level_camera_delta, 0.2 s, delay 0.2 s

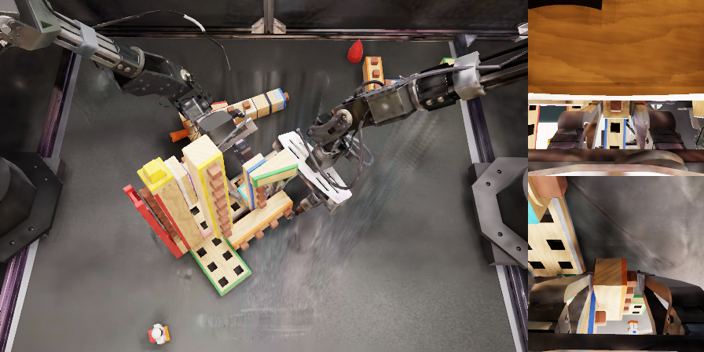R 38 694 259, -39 87 -29, 61 1 -79, 43. L -29 698 287, 53 50 -69, 79 0 61, 31. Camera 729, 0 91 41, 100 0 0

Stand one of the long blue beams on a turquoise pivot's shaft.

R501500499500500500521 L500500500500500500513
